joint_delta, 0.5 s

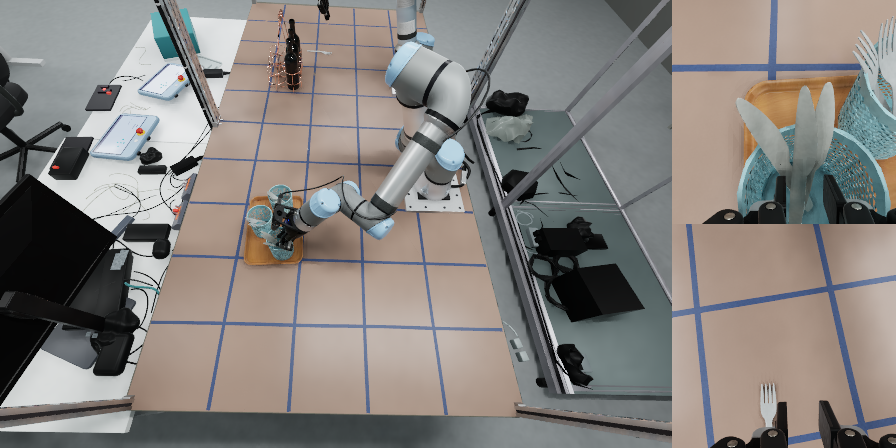R joints 55 -74 85 -85 -97 -205, 487 -593 221, -34 6 -94, 17 99 0, 25. L joints -42 -114 -108 -24 65 43, 616 696 107, 53 -1 -85, -1 -100 1, 28. Camera 449 1137 1026, -3 -49 -87, -100 -1 4

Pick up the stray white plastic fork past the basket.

R500500500500500500499 L516612493326470439499
